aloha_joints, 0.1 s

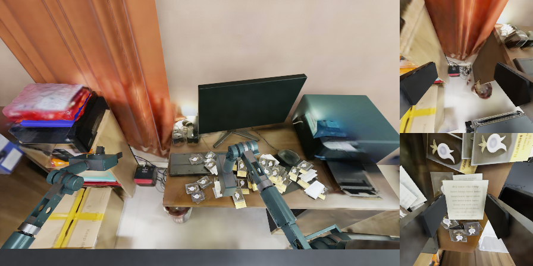R joints -78 103 74 -74 -7 88 101, 469 -105 59, 2 4 -100, -99 -14 -2, 51. L joints -77 -80 103 -106 -4 43 -13, 583 400 134, 73 -17 -67, -12 -99 13, 80. Torso joints 170. Base. Camera 108 -2 876, 63 0 -77, 0 -100 1
[-1.349, -1.400, 1.799, -1.845, -0.074, 0.748, -0.219, 1.00, -1.364, 1.800, 1.290, -1.291, -0.126, 1.527, 1.761, 0.64, 0.170, 0.000, 0.000, 0.000]

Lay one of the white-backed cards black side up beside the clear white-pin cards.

[-1.333, -1.186, 1.857, -1.876, -0.475, 0.627, -0.096, 1.00, -1.399, 1.707, 1.242, -1.476, 0.069, 1.561, 1.715, 0.58, 0.170, 0.000, 0.000, 0.000]
